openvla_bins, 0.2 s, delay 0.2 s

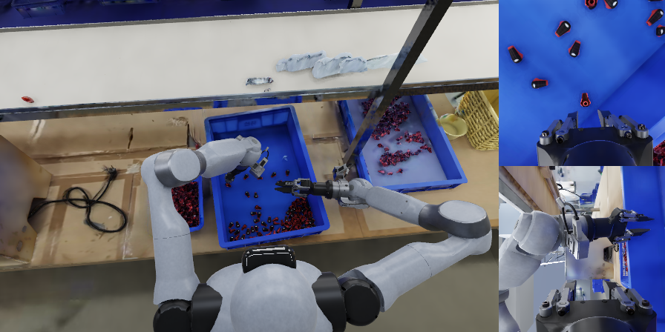R 104 75 1094, -100 -5 5, 2 47 88, 41. L -86 59 1303, -27 38 88, -55 69 -47, 31. Camera 1252, -2 -47 -88

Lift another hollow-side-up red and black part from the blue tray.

128 128 128 128 128 128 119 123 135 145 127 125 127 88
